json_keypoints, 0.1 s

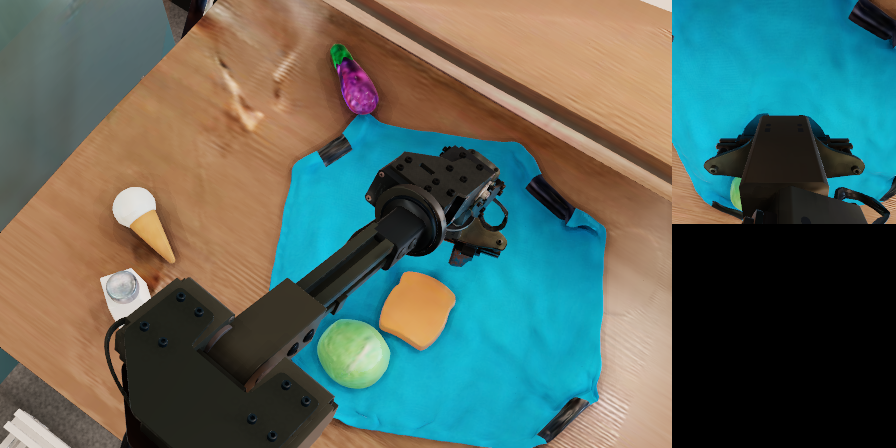R 362 -5 41, 6 3 -100, 30 -95 -1, 31. Camera 85 -104 754, 31 24 -92, 61 -79 0
{"arm": {"points": [355.5, -8.5, 161.2, 354.4, 19.2, 41.7, 369.8, -29.6, 41.2]}}

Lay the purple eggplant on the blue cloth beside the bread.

{"arm": {"points": [357.3, 8.3, 180.0, 359.9, 49.6, 62.6, 386.4, -11.0, 60.5]}}
